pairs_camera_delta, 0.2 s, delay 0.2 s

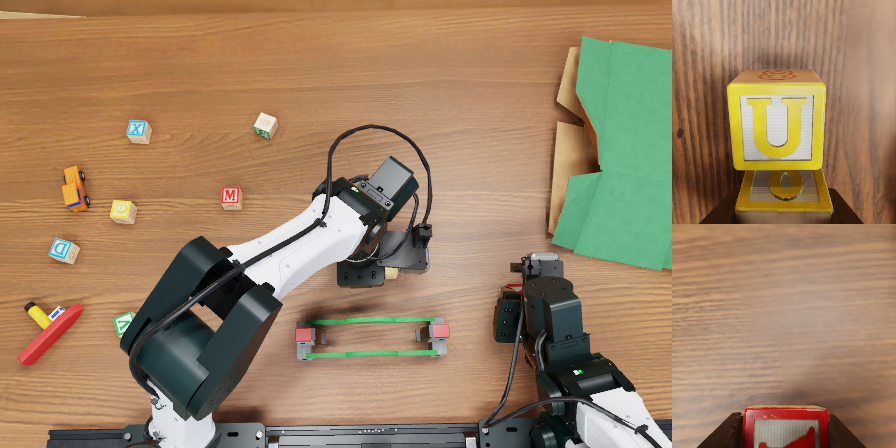R 277 108 865, 2 -34 94, 100 2 -2, 29. L 45 66 875, 13 32 94, 0 94 -33, 29. Camera 882, -1 -33 -94

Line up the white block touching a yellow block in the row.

R: position x=+0 y=+0 z=+0 grip=-17 | L: position x=+2 y=+1 z=+7 rotation rx=+0.1 ry=-0.2 rz=-0.4 grip=-17
